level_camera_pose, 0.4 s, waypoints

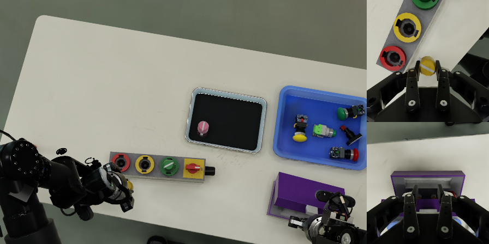R 337 1264 40, 3 99 13, -97 0 26, 38. L -157 1272 142, 16 98 10, 43 3 -90, 33. Camera 1374, 0 97 25, 100 0 0
R584816260503599513403500526038 L461818286516598510543503410033

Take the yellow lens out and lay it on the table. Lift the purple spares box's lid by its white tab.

L458833278515599507543500410020
